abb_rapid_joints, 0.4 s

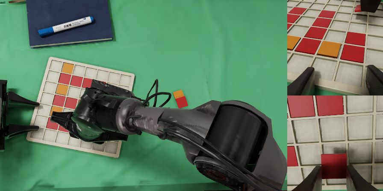R joints 61 116 -67 -3 42 79, 183 18 38, 3 7 -100, -27 -96 -7, 24. L joints 13 138 -37 98 -69 8, 229 147 16, 3 -94 -34, -100 -4 2, 50. Camera 2 -6 865, 31 -12 -94, -4 -99 11
T_ROB_R: MoveAbsJ [61.3,116.5,-67.4,-3.3,42.2,79.2], vmax, fine, tool0;
T_ROB_R: g_MoveTo 24.3;
T_ROB_L: MoveAbsJ [12.9,138.0,-36.5,97.7,-69.3,7.5], vmax, fine, tool0;
T_ROB_L: g_MoveTo 50.0;

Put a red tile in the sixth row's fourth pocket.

T_ROB_R: MoveAbsJ [63.0,123.0,-76.0,-0.7,41.6,76.7], vmax, fine, tool0;
T_ROB_R: g_MoveTo 17.2;
T_ROB_L: MoveAbsJ [13.0,138.8,-37.2,96.8,-62.6,7.9], vmax, fine, tool0;
T_ROB_L: g_MoveTo 50.4;
